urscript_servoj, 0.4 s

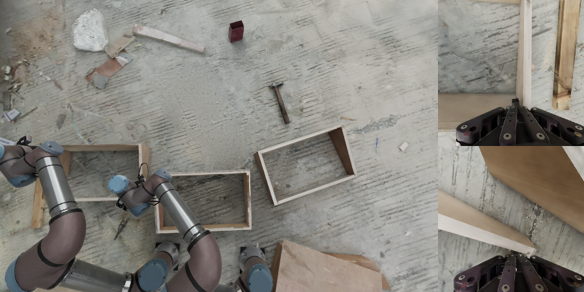R joints 138 -49 75 -112 -76 -75, 330 421 47, -23 12 -97, -82 -56 13, 0. L joints 132 -44 58 -113 -93 37, 540 878 117, 16 6 -98, -9 100 5, 0. Camera 439 -37 1120, 18 1 -98, 5 -100 0
servoj([2.4090, -0.8535, 1.3098, -1.9541, -1.3271, -1.3170]) # right
rq_move(254) # right
servoj([2.2960, -0.7705, 1.0167, -1.9800, -1.6263, 0.6506]) # left
rq_move(255) # left

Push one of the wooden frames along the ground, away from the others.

servoj([2.4439, -0.9033, 1.3894, -1.9752, -1.3343, -1.3276]) # right
servoj([2.2885, -0.8035, 1.0666, -1.9838, -1.6500, 0.6989]) # left
